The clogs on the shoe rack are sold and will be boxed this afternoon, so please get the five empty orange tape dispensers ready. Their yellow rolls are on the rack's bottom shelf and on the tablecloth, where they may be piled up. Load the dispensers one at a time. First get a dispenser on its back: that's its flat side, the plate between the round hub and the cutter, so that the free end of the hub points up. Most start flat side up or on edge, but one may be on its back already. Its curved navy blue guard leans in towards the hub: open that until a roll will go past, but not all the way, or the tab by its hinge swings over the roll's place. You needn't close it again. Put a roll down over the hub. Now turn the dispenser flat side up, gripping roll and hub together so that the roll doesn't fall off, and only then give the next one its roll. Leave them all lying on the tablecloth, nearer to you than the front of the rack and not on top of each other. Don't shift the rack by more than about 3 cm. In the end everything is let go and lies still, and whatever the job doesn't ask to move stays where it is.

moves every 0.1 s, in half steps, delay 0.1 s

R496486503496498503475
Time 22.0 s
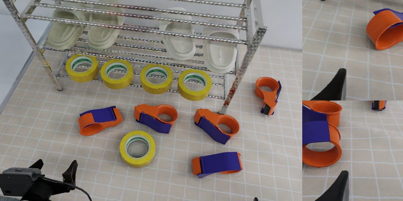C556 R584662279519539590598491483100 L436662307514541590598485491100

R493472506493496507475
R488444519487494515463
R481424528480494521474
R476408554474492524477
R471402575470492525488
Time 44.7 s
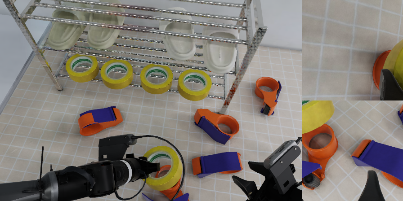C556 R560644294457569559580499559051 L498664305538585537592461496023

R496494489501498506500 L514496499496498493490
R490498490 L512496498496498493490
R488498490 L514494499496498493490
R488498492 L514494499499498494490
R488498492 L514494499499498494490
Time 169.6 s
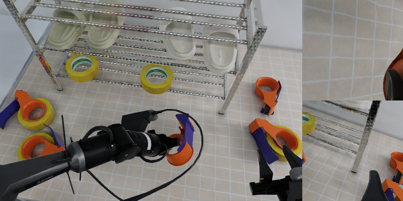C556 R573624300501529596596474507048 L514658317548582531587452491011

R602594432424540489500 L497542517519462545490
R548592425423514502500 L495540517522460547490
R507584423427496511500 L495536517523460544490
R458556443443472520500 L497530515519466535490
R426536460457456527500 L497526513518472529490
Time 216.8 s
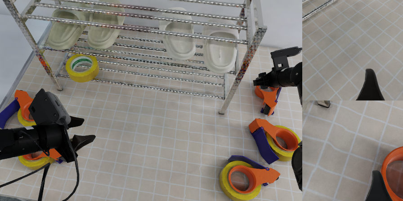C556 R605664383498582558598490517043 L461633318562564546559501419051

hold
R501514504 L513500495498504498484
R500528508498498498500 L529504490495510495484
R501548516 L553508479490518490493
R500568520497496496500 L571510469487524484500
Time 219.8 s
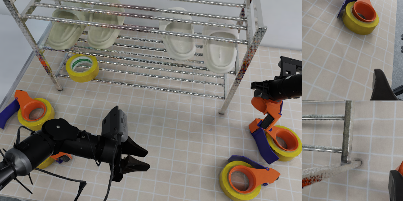C556 R582650354476588542594531489011 L500641300586550493510468406036

R360486404471524555490 L502496502
R362488406469528557490 L502496502
R366486407469528557490 L500496502
R370484406467530556490 L500496502
R374482405469532556490 L500496502
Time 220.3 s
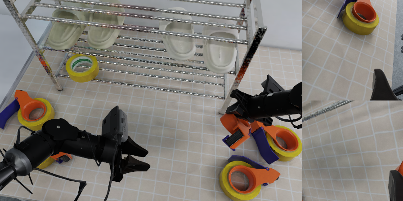C556 R555646335451581532571559461011 L500641300587550493510468406036

R379478407469534556490 L500496502
R381474406469534556490 L500496502
R382472404467532556490
R384470403467532556490
R403472414469528547490
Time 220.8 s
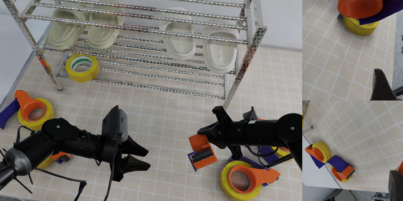C556 R531641315431565531534568435011 L500641301587549493510469406036

R420476429474524540490
R444482448479518529490
R459488461484514522490
R472492473489508515490
R479496478490506512490
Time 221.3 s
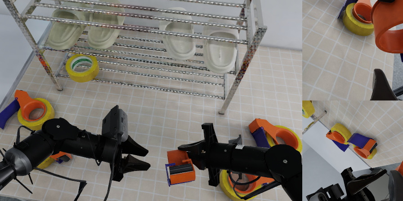C556 R520637304424555534512564424011 L500641301587549493510469406036

R485498485493502507490
R490500490495500505490
R493502493
R493502493
R493502493
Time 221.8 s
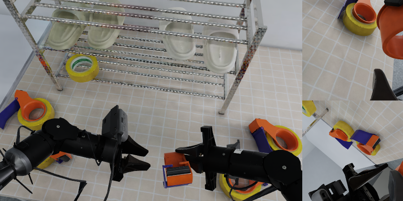C556 R519637303423554535509563423011 L500641301587549493510469406036

R493502493
R493502493
R493502493
R495502495
R497502496
R497502496
hold
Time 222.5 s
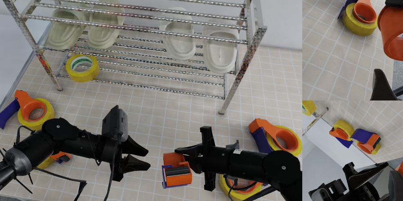C556 R518637303423553535508563423011 L500641301587549493510469406036

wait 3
L513502501504500499500
L523502503510500498500
L542506508516500499500
L553508511518498498500
L553512511514496499500
L547514511510496500500
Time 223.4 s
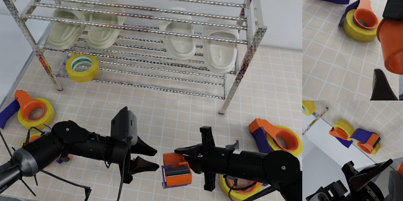C556 R518637303423553535508563422011 L508641301587548496508478403036

L539512510504496501500
L532512508
L526510505
L521510504
L513508503500498502464
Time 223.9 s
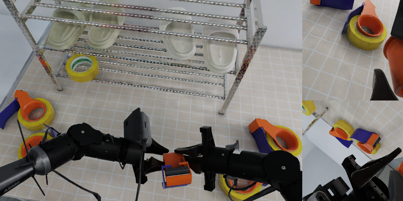C556 R518637303423553535508563422011 L514643301588548498509480403036

L507506505500498502464
L505506503500498502480
L505504497496500501492
R500500500505496497490 L505504495494500501493
R500500500505496497490 L505504495494500501493
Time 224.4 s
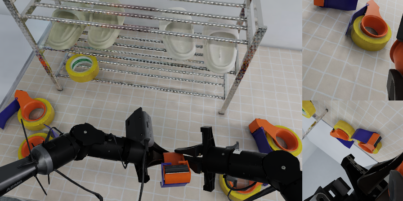C556 R518637303423553534506560420011 L514643303587549500510483402008

R500500500505496497490 L505504495
R500500500505496497490 L505504495
R500500500505496497490 L505504495
R500500498505496497491 L503504495
R500506498503496495525 L505498495496500499493
R501510496503494495525 L507494494
R507508496501496496518 L505494497
R514506497 L504494499
R526500497 L497498496
R540496496498502498500 L493502493498502498493
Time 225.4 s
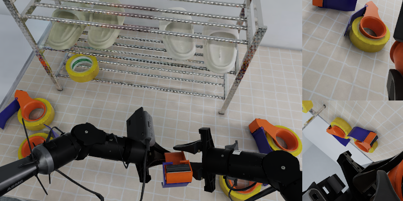C556 R519637302422554532511562423034 L515643302587549500510481402008

R554488495 L487504495
R562482491 L479504496
R545486493 L481504488492498502493
R525490495 L487502476489494504493
R514494499 L491498457475490509493
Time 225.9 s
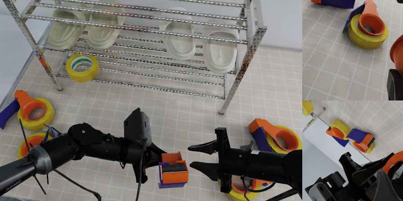C556 R527636301422554532512562423034 L513643301587549498511477403008

R511494502 L492498440468488513493
R509494502 L488496433460482514493
R509494502 L483494430458478515493
R509494502 L481492437456474513493
R509494502 L480490443455470511493
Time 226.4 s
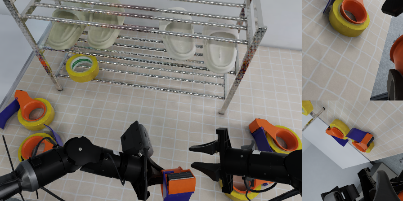C556 R527636301422554532512562423034 L512641287583555492523453415008

R509494502 L484494462453466512493
R509494502498506500500 L488496480453462512493
R506496501 L493510497452462514493
L496516509450462516493
L500518518450462516493
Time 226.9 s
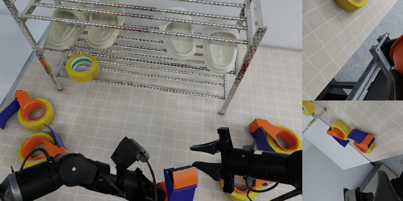C556 R528635301422554533511563423034 L509642281579560491546431445008

L500522520451462518493
L499524523453460518493
L497524523453460518493
L497524525455458519493
L495522524455458519493
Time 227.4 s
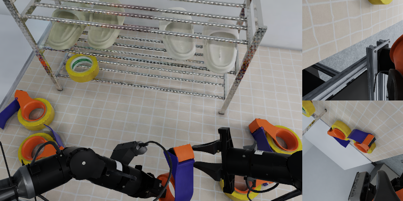C556 R528635301422554533510562422034 L509647283573567488566426488008

L495522524457458519493
L495524524457458519493
L493524526457458521493
L493524526459456521493
L491524526459456521493
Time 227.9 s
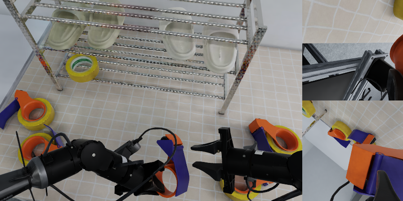C556 R528635301422554533510562422034 L508652286566573485573440533008

L491524526462456522493
L495526536462454522493
L497528546464454522493
L502536571466452523493
L507542593468452523493
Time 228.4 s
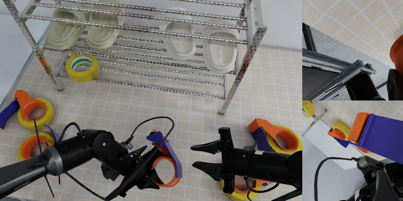C556 R528635301422554533510562422034 L508658293559579483563467570008

L505550605470452523493
L502554608474456522493
L495556593477464519493
L491554577483470516493
L492548559488478511493
